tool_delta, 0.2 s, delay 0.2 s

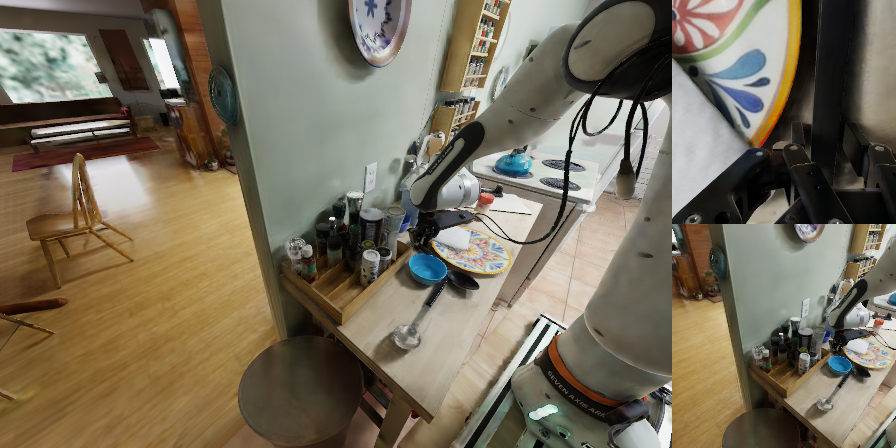R 321 554 666, 0 100 0, -93 0 -38, 35. Camera 568, 0 57 82, 100 0 0

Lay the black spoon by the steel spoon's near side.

R500500500500500500465
